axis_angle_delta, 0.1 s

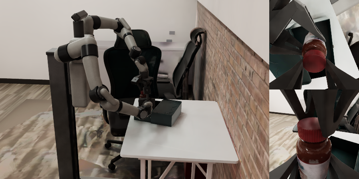R 354 90 140, -32 94 -7, 95 32 0, 43. L 354 95 199, 1 0 -100, -87 49 -1, 33. Camera 515 -1744 881, -11 93 -34, 99 12 0

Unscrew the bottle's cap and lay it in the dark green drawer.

right position: -0.2 0.0 -0.1; rotation: 0.24 -0.22 0.94 0.6; gripper: 0.0
left position: -0.2 -0.1 1.6; rotation: -0.18 0.76 0.62 0.5; gripper: 0.0
